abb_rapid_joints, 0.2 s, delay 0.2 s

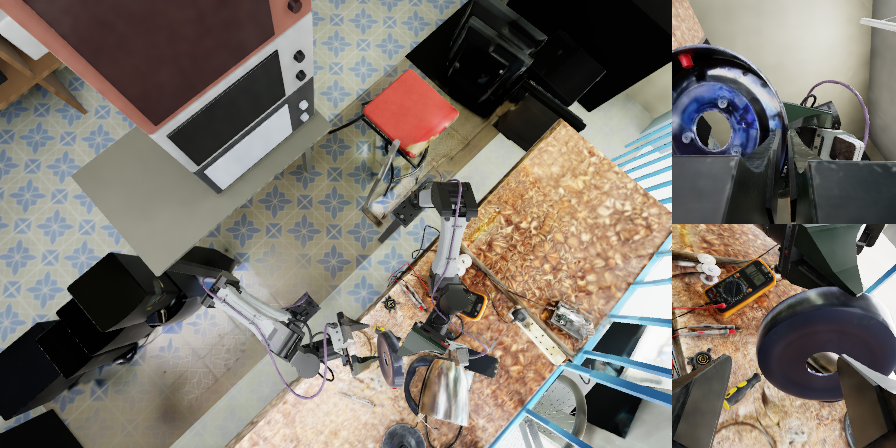R joints 14 31 37 -12 -48 -32, 192 -156 298, 47 88 -6, 80 -39 46, 87. L joints -44 101 65 51 34 -87, 265 -114 338, 18 -96 22, -25 17 95, 6. Camera 22 -125 1271, -13 13 -98, 68 73 0
T_ROB_R: MoveAbsJ [14.0,30.6,37.3,-12.4,-48.0,-32.0], vmax, fine, tool0;
T_ROB_R: g_MoveTo 87.0;
T_ROB_L: MoveAbsJ [-44.5,101.4,65.3,51.3,34.2,-86.5], vmax, fine, tool0;
T_ROB_L: g_MoveTo 5.7;

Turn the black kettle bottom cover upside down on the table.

T_ROB_R: MoveAbsJ [13.8,30.2,37.1,-9.2,-46.8,-30.7], vmax, fine, tool0;
T_ROB_L: MoveAbsJ [-44.3,98.6,66.3,55.0,32.9,-87.1], vmax, fine, tool0;
T_ROB_L: g_MoveTo 0.0;
